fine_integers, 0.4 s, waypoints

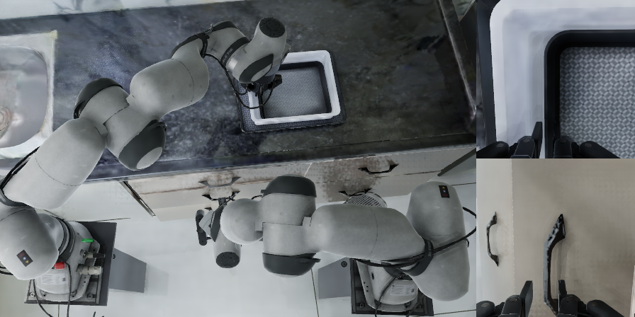R 199 26 -236, 64 8 -76, 75 12 65, 30. L 520 -84 33, -1 4 -100, 13 -99 -4, 15. Camera -148 -22 1326, 32 0 -95, 3 -100 1
19871,2603,-23636,16777,19577,7080,2986,51987,-8422,3320,-30911,-2095,102,1520

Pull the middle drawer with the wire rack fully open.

22025,3252,-26811,16950,19602,7069,2998,51995,-8529,3247,-30938,-2100,106,1586
